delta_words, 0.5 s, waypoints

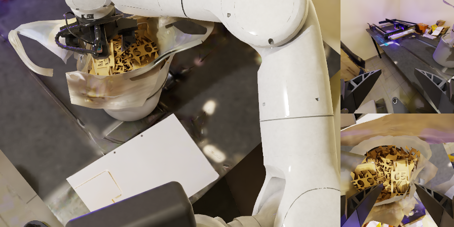R -123 868 483, 0 100 0, -99 0 -14, 74. L -426 893 227, -10 57 81, 99 2 11, 90. Camera 1106, 2 93 36, 100 -2 0

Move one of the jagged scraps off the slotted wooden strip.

R left 11 down 5 tipaway 0 close 1
